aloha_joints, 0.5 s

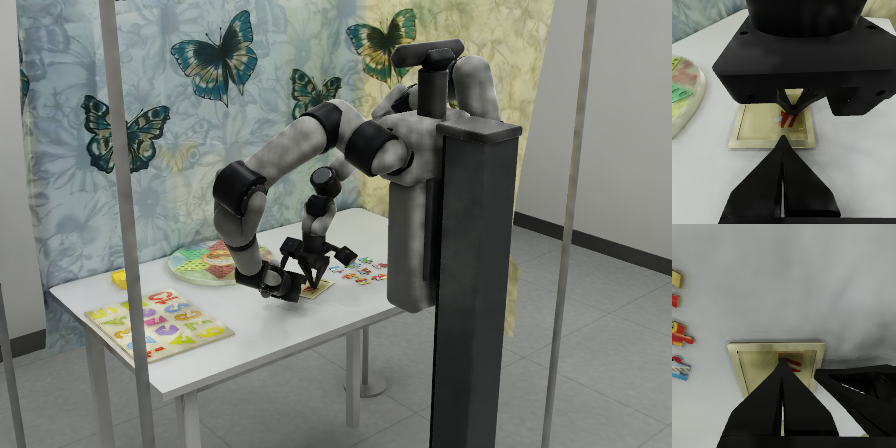R joints -70 9 -101 -89 -41 -24 -50, 286 74 16, -1 3 -100, -36 93 3, 0. L joints -23 76 -73 -111 22 -20 -14, 282 126 16, 31 -79 -53, -94 -35 -3, 0. Camera -1113 1165 818, 72 -60 -34, -64 -77 0
[-0.400, 1.331, -1.277, -1.933, 0.383, -0.351, -0.246, 0.00, -1.229, 0.154, -1.765, -1.553, -0.710, -0.410, -0.868, 0.00]

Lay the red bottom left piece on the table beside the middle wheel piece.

[-0.392, 1.330, -1.288, -1.918, 0.372, -0.320, -0.252, 0.00, -1.242, 0.143, -1.763, -1.566, -0.681, -0.396, -0.909, 0.46]
